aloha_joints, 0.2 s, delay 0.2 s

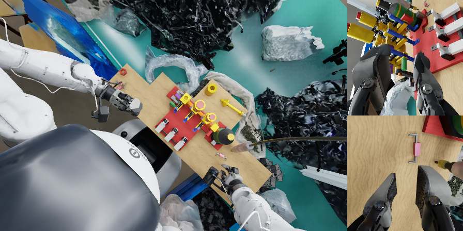R joints -128 74 62 -126 -40 18 -26, 276 -315 140, 19 35 -92, 93 24 28, 22. L joints 26 -2 24 -125 104 21 37, 199 130 240, 20 -97 -15, -57 1 -82, 24. Camera 241 -31 985, 6 6 -100, 69 -73 0
[0.462, -0.039, 0.418, -2.173, 1.821, 0.374, 0.650, 0.20, -2.235, 1.291, 1.089, -2.196, -0.695, 0.313, -0.454, 0.19]

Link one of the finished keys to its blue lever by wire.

[0.462, -0.039, 0.418, -2.173, 1.821, 0.374, 0.650, 0.21, -2.368, 1.396, 1.289, -2.257, -0.513, 0.373, -0.043, 0.18]
